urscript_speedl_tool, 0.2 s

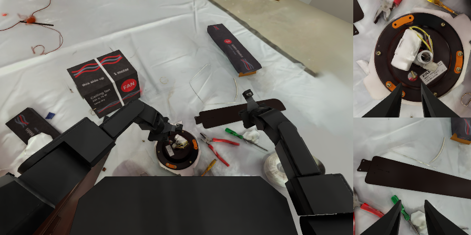R 298 574 359, -7 76 64, 90 -23 37, 34. L -32 636 264, 39 92 -8, -20 0 -98, 28. Base. Camera 752, 1 87 50, 100 -1 0

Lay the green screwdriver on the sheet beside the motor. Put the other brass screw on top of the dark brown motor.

speedl(in_tool([-0.076, -0.025, 0.042, 0.33, -0.37, -0.49]), a=5) # right
rq_move(167) # right
speedl(in_tool([-0.154, -0.028, -0.080, 0.13, -0.14, -0.27]), a=5) # left
rq_move(182) # left
set_base([0.000, 0.000, 0.00])
